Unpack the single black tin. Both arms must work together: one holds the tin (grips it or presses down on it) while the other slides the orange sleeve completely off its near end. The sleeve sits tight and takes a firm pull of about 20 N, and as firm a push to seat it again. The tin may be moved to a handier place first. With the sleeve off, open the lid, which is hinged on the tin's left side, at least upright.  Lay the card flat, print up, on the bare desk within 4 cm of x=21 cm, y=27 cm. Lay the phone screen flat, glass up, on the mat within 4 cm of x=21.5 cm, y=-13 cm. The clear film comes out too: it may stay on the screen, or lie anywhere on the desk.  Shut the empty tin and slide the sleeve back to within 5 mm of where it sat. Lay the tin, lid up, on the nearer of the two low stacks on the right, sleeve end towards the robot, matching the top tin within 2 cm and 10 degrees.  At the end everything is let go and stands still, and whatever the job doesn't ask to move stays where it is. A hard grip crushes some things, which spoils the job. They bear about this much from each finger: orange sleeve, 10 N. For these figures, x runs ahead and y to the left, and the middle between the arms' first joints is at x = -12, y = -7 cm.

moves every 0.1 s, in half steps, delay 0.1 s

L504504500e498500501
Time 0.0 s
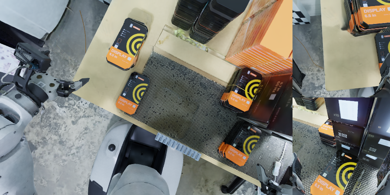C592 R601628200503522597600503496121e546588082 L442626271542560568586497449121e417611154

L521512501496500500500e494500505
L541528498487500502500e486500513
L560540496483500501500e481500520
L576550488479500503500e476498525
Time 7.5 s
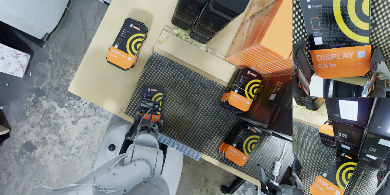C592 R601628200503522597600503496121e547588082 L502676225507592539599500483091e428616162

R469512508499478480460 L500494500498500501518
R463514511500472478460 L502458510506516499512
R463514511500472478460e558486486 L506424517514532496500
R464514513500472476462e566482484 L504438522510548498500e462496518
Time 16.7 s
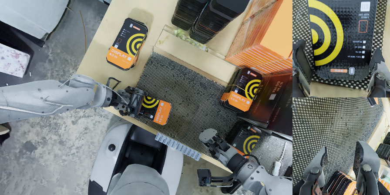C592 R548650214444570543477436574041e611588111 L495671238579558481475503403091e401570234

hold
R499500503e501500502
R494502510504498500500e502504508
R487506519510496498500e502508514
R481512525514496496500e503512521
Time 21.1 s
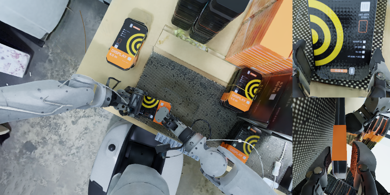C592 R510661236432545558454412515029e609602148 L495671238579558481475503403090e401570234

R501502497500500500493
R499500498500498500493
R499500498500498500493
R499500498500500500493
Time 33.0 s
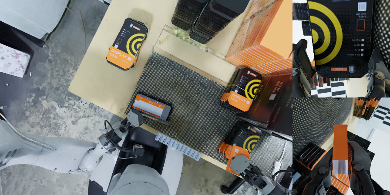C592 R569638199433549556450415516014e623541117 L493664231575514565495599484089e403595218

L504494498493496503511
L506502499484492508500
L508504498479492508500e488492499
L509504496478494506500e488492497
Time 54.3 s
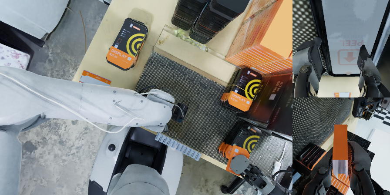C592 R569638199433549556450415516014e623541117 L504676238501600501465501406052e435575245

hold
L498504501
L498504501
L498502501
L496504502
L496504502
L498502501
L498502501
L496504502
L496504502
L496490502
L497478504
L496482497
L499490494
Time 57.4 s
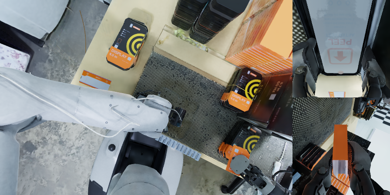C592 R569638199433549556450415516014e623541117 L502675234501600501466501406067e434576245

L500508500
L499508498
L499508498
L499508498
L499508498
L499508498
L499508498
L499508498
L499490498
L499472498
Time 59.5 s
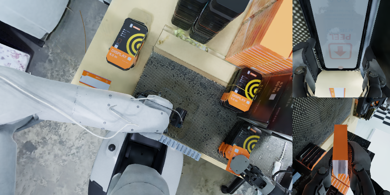C592 R569638199433549556450415516014e623541117 L503672234501600501466501406068e434574245

L509506518500500500489
L512506521502500499493
L510504517
L507502510
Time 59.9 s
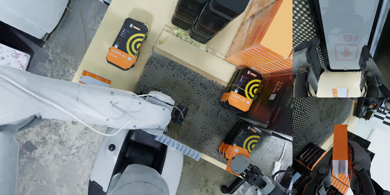C592 R569638199433549556450415516014e623541117 L504673237501600501466501406057e435574246

L503506507
L503510501
L500514500
L498516496
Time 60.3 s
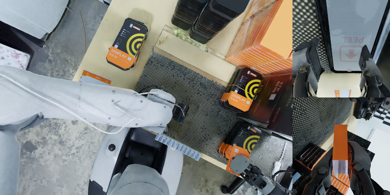C592 R569638199433549556450415516014e623541117 L505674238501600502466502406057e435575245

L496516497
L498510496
L498506496
L496504497
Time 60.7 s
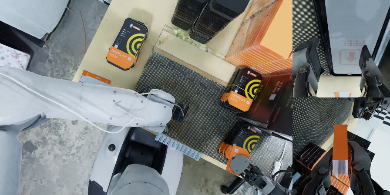C592 R569638199433549556450415516014e623541117 L505675238501600502465502406057e436575245

L496504497
L496504497
L496504497
L497502499
hold
hold
L499502498498500501493
L499502498498500501493
L498502501500498500495
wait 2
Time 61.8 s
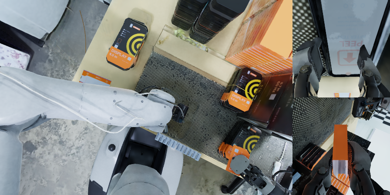C592 R569638199433549556450415516014e623541117 L505676238501600501465501406052e436575245

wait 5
L500490504
L501478506
L500478500
L502484495
L499492489
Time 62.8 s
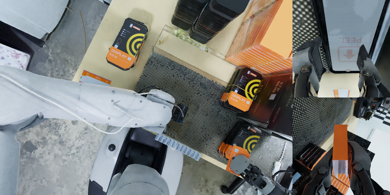C592 R569638199433549556450415516014e623541117 L504673237501600501466501406051e435575245

L500494491
L498496492
L498496490
L498496492
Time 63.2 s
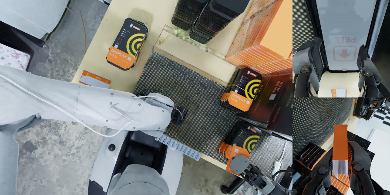C592 R569638199433549556450415516014e623541117 L503673235501600501466501406051e434575245

L500496496
hold
hold
hold
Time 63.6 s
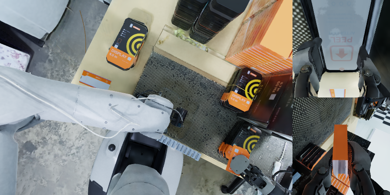C592 R569638199433549556450415516014e623541117 L503673234501600501466501406051e434575245

hold
L498502501500500500516
L496508497500500500516
L496508497500500500511
L497510499
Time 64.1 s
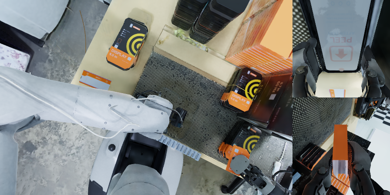C592 R569638199433549556450415516014e623541117 L503673234501600501466501406066e434575245

L499510503
L498512501
L500512500
L502512499
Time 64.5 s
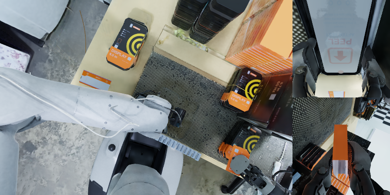C592 R569638199433549556450415516014e623541117 L502675234501600501466501406066e434576245

L503508501
L502506499
L500506500
L499506498
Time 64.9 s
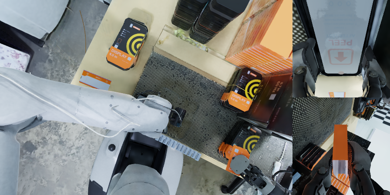C592 R569638199433549556450415516014e623541117 L502675234501600501466501406068e434575245

L499506498
L500506500
L499506498
L499506498
L499488498
L500470500
L503474501
L507486506
L503496501
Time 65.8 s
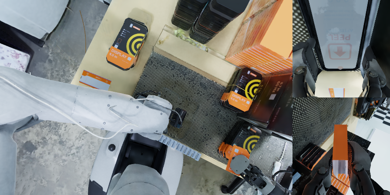C592 R569638199433549556450415516014e623541117 L502672234501600501466501406068e433574245

L503496501
L503496501
L503498501
L501498502
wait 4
L507502510500500500489
L510504517500500500489
L510506522502500499493
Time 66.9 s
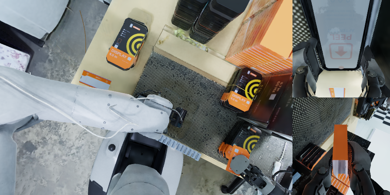C592 R569638199433549556450415516014e623541117 L503672235501600501466501406058e434574245

L509506518
L506504513
L503506505
L501510502
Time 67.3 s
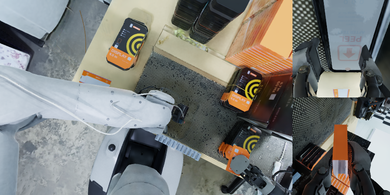C592 R569638199433549556450415516014e623541117 L504673238501600501466502406057e435575245

L500514500
L499516498
L496516497
L496510497
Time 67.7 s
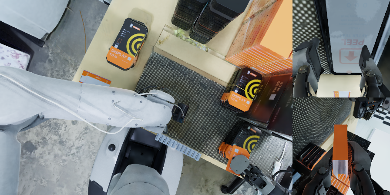C592 R569638199433549556450415516014e623541117 L505675238502600502466502406057e435575245

L496506497
L497504499
L497504499
L497504499
L499504498
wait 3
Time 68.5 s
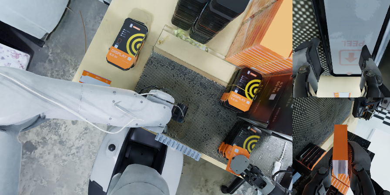C592 R569638199433549556450415516014e623541117 L505675238501600502466502406057e436576245

hold
L499502498501500502494
L499502498501500502494
L498500501500500500495
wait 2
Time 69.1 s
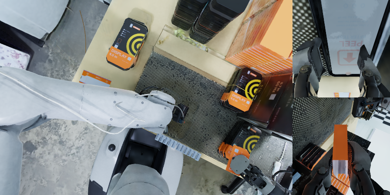C592 R569638199433549556450415516014e623541117 L505676237501600502465502406052e436576245

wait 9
L497490504
L498478505
L497478499
L502486495
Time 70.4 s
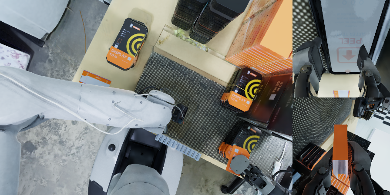C592 R569638199433549556450415516014e623541117 L504674237500600501465502406051e435575245

L498492492
L498494492
L496494491
L496496491
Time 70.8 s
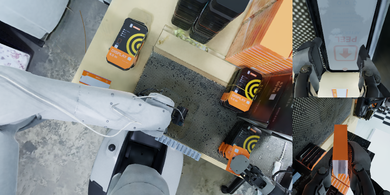C592 R569638199433549556450415516014e623541117 L504673235501600502465502406051e434575245

L497498493
hold
hold
hold
